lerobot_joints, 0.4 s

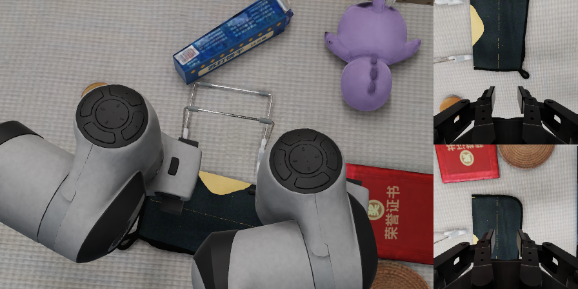R joints 8 -18 16 -154 5 135 70, 357 -98 183, -2 -3 -100, -100 8 1, 32. L joints -7 -17 -14 -152 -2 136 31, 380 118 187, 1 5 -100, -100 8 0, 32. Camera 183 -29 1103, 29 4 -96, 15 -99 0
{"right_j1.pos": 7.7, "right_j2.pos": -18.2, "right_j3.pos": 16.3, "right_j4.pos": -154.1, "right_j5.pos": 5.0, "right_j6.pos": 134.7, "right_j7.pos": 69.7, "right_grip.pos": 38, "left_j1.pos": -7.2, "left_j2.pos": -16.8, "left_j3.pos": -13.7, "left_j4.pos": -152.3, "left_j5.pos": -1.5, "left_j6.pos": 135.6, "left_j7.pos": 30.8, "left_grip.pos": 38}

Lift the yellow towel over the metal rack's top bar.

{"right_j1.pos": 8.4, "right_j2.pos": -15.7, "right_j3.pos": 17.7, "right_j4.pos": -162.5, "right_j5.pos": 7.2, "right_j6.pos": 147.2, "right_j7.pos": 70.8, "right_grip.pos": 38, "left_j1.pos": -8.5, "left_j2.pos": -11.3, "left_j3.pos": -14.8, "left_j4.pos": -158.0, "left_j5.pos": -3.4, "left_j6.pos": 147.0, "left_j7.pos": 30.4, "left_grip.pos": 38}
